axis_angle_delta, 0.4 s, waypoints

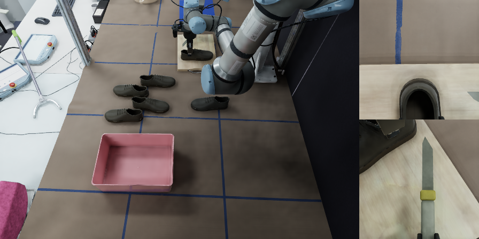R 346 -239 65, 12 23 -97, 89 -46 0, 18. L 369 -48 62, 0 0 -100, 4 -100 0, 45. Camera 382 1123 1031, 2 -57 -82, -100 -3 -1

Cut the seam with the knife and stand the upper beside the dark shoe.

right position: -0.4 0.2 0.0; rotation: -0.08 0.06 -0.99 0.3; gripper: 0.0
left position: 0.0 0.0 0.0; rotation: -0.48 0.85 -0.21 0.1; gripper: 0.5
